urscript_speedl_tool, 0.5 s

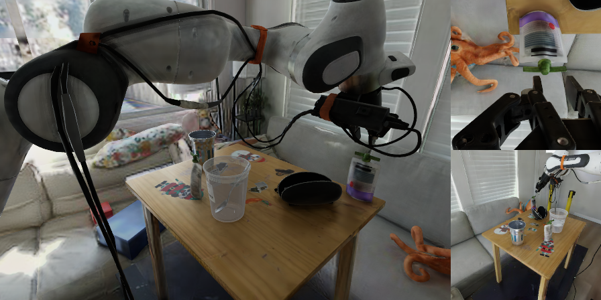R 341 227 596, 38 86 34, -64 -2 77, 32. Camera 413, -1 39 92, 100 2 0

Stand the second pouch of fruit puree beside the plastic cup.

speedl(in_tool([0.000, 0.001, 0.002, 0.01, 0.01, 0.00]), a=5)
rq_move(162)
